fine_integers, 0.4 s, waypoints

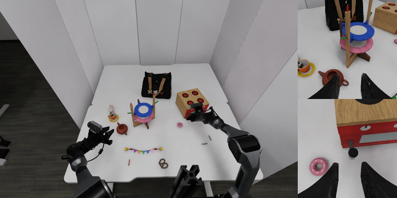R 487 -211 121, 61 13 -78, 18 -98 -2, 29. L 303 305 255, 77 -46 -44, -51 -86 -1, 26. Camera -129 78 961, 68 1 -73, 0 -100 -2
48667,-21057,12054,-28852,-2581,-10046,2858,30337,30522,25465,23631,-6595,14755,2636

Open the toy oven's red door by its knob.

48842,-21586,12170,-29035,-2620,-9985,2948,30334,30523,25471,23639,-6596,14759,2692
